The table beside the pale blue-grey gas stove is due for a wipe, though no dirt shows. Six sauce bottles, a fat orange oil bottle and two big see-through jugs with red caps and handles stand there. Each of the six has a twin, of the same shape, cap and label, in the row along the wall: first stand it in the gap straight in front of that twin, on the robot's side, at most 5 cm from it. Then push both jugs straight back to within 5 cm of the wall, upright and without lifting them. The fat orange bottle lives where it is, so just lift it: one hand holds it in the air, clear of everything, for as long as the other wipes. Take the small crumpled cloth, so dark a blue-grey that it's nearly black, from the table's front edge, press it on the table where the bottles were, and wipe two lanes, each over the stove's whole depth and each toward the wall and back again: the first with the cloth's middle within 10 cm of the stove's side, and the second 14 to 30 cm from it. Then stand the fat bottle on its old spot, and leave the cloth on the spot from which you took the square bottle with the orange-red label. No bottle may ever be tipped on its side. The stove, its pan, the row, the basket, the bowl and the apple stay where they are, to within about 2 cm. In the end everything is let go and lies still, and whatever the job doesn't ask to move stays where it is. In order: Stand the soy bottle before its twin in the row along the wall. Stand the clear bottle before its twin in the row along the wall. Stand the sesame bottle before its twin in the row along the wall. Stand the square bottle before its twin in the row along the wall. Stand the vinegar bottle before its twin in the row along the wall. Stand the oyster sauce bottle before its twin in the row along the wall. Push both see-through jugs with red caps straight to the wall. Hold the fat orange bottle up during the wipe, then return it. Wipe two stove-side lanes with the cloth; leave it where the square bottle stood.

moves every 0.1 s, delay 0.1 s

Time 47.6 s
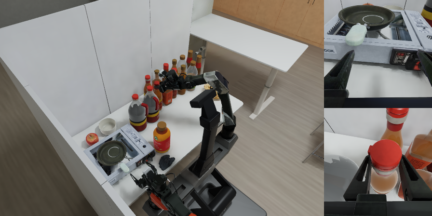C546 R487737533426543552557500582035 L465763396433512573573493568092

R502502504500501500490
R502501503500501500523
R502500503500501500523
R502498503500501501519
R502498503
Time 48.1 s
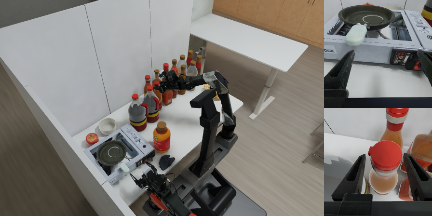C546 R487737534426542552557500582056 L465763396433512573573493568092

R502499503
R502499503
R502499503
R501499502
hold
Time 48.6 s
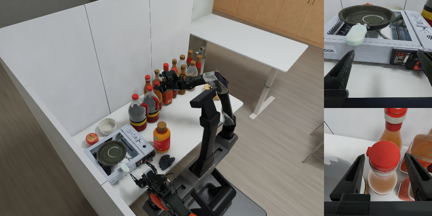C546 R487737534426542552558500582056 L465763396433512573573493568092

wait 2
L499490502496501498500
L497481505491502497500
L490464513485503493500
L484455520481502488500
L480454526481502486500
